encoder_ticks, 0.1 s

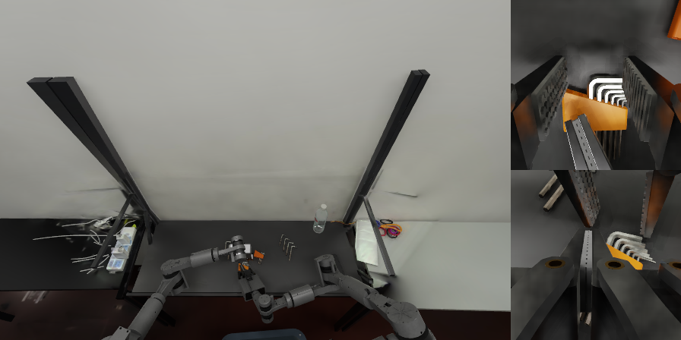R joints -44 107 14 -89 -19 84 96, 411 83 27, 79 33 -52, 27 -94 -18, 0. L joints 20 97 -34 -76 -52 96 -77, 453 72 27, 16 -1 -99, -8 -100 0, 38. Camera -48 1 1213, 70 -2 -72, -6 -100 -3
1550,3266,2207,1036,1835,3005,3137,0,2277,3147,1664,1187,1456,3142,1168,38

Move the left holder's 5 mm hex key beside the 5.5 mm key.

1553,3265,2216,1034,1857,3007,3124,0,2282,3164,1670,1211,1469,3130,1151,37
